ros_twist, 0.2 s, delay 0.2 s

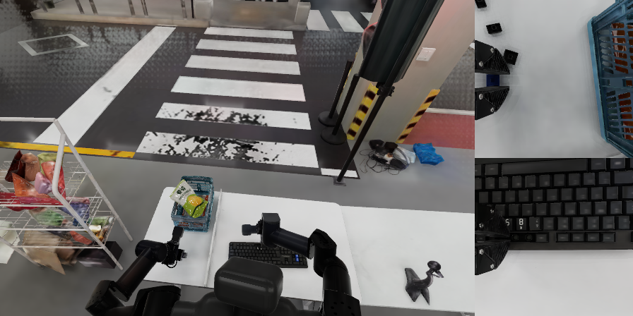R 478 -101 37, 5 0 -100, 100 5 5, 3. L 395 348 20, 34 -5 -94, -13 -99 0, 15. Camera -101 31 1332, 69 3 -72, 6 -100 2

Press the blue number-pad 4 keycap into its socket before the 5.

right_twist: {linear: {x: -0.014, y: 0.033, z: 0.071}, angular: {x: 0.61, y: 0.36, z: -0.30}}
right_gripper: {position: 0.024}
left_twist: {linear: {x: 0.001, y: -0.024, z: 0.079}, angular: {x: -0.59, y: -0.24, z: -0.13}}
left_gripper: {position: 0.000}
